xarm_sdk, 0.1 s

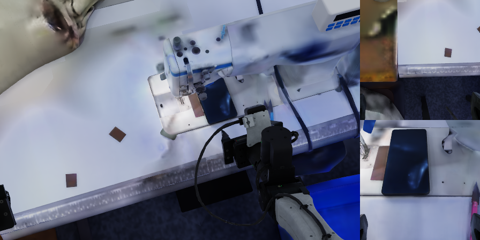R 349 -259 72, 82 2 -58, 2 -100 0, 95. L 277 269 306, 49 -1 -87, 0 -100 1, 98. Camera 51 -17 1045, 35 -10 -93, -28 -96 0
right.set_servo_cartesian([349.0, -258.7, 71.7, -179.9, -54.8, 1.2])
right.set_gripper_position(820)
left.set_servo_cartesian([276.5, 269.2, 305.7, 179.4, -29.5, 0.0])
left.set_gripper_position(849)

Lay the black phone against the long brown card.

finish()
